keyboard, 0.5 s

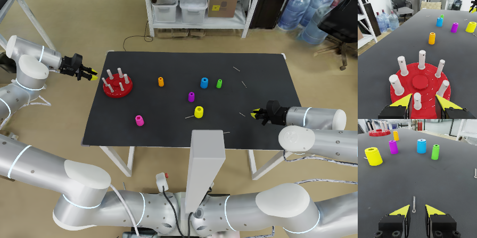R 386 912 557, -59 63 50, 66 2 76, 19. L -472 842 765, 69 70 17, 26 -1 -97, 30. Camera 969, -1 87 50, 100 1 0

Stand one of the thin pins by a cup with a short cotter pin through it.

R> d3 f4 s6 q1 l1 x1 L> a7 f2 s1 i1 e2 x1
